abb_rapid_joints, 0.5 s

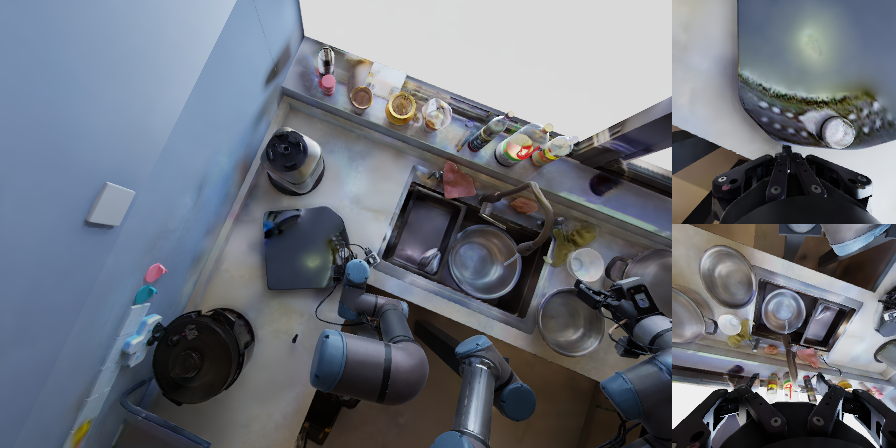R joints 44 -126 112 -96 -69 -41, 381 -278 514, 48 2 -88, 0 100 2, 87. L joints 85 -71 149 -168 -90 77, 328 319 26, 0 0 -100, 99 15 0, 0. Camera 349 385 1358, 12 2 -99, 13 -99 -1
T_ROB_R: MoveAbsJ [44.5,-125.8,111.5,-95.5,-69.2,-41.0], vmax, fine, tool0;
T_ROB_R: g_MoveTo 87.4;
T_ROB_L: MoveAbsJ [85.2,-71.4,149.3,-167.9,-89.6,77.1], vmax, fine, tool0;
T_ROB_L: g_MoveTo 0.1;

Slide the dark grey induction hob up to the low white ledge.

T_ROB_R: g_MoveTo 87.6;
T_ROB_L: MoveAbsJ [87.0,-68.7,148.8,-170.1,-89.5,80.3], vmax, fine, tool0;
T_ROB_L: g_MoveTo 0.2;
